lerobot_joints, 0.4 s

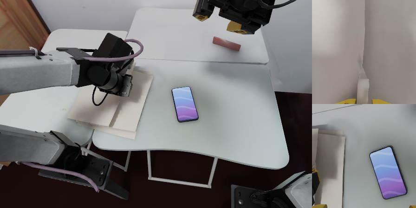R joints 40 87 108 -79 5 44, 271 -64 326, 46 29 -84, 0 -95 -33, 52. L joints -25 74 37 -28 -14 -16, 272 196 63, 48 5 -87, -7 -99 -9, 9. Camera -77 -30 554, 51 17 -84, 20 -98 -8
{"right_j1.pos": 39.9, "right_j2.pos": 86.9, "right_j3.pos": 108.3, "right_j4.pos": -78.7, "right_j5.pos": 5.0, "right_j6.pos": 43.8, "right_grip.pos": 55, "left_j1.pos": -24.6, "left_j2.pos": 73.7, "left_j3.pos": 37.0, "left_j4.pos": -28.0, "left_j5.pos": -13.6, "left_j6.pos": -16.2, "left_grip.pos": 9}

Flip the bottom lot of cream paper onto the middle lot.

{"right_j1.pos": 39.9, "right_j2.pos": 86.9, "right_j3.pos": 108.3, "right_j4.pos": -78.7, "right_j5.pos": 5.0, "right_j6.pos": 43.8, "right_grip.pos": 55, "left_j1.pos": -26.6, "left_j2.pos": 76.5, "left_j3.pos": 31.8, "left_j4.pos": -21.4, "left_j5.pos": -17.3, "left_j6.pos": -19.7, "left_grip.pos": 0}
